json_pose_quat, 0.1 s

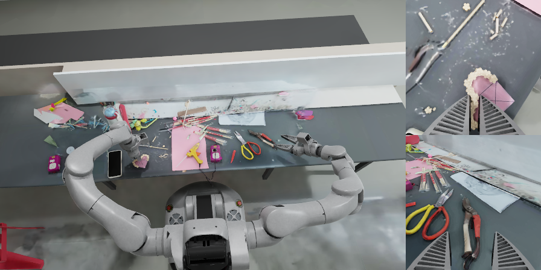R 527 -465 86, 58 55 -60, 69 -72 1, 69. L 498 353 51, 0 -1 -100, -88 -47 0, 12. Camera -81 0 1358, 47 -2 -88, -7 -100 -2
{"right": {"position": [0.527, -0.465, 0.086], "rotation": [0.164, -0.830, -0.334, -0.415], "gripper": 0.069}, "left": {"position": [0.498, 0.353, 0.051], "rotation": [0.002, 0.858, -0.514, 0.003], "gripper": 0.012}}

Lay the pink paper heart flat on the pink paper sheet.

{"right": {"rotation": [0.163, -0.830, -0.334, -0.416], "gripper": 0.070}, "left": {"position": [0.498, 0.352, 0.052], "rotation": [0.001, 0.858, -0.514, 0.002], "gripper": 0.006}}
